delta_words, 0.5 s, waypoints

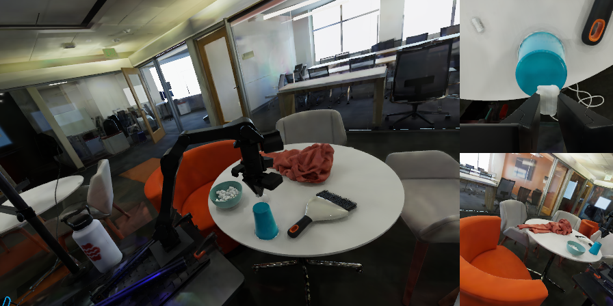R -1 404 561, -2 100 1, 66 2 -75, 11. Camera 589, -10 38 92, 97 25 0

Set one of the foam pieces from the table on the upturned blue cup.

R left 2 down 24 tipaway 0 close 4
